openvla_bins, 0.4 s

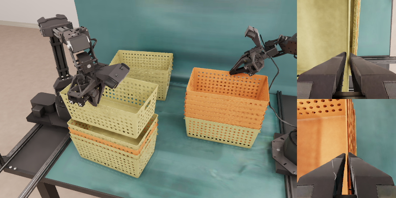R 324 -106 1056, -75 41 51, 31 -47 83, 2. L -158 12 822, 8 73 67, -41 64 -65, 2. Camera 807, -4 -80 -60

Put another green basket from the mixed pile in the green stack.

128 128 128 128 128 128 0 138 100 145 132 126 124 0
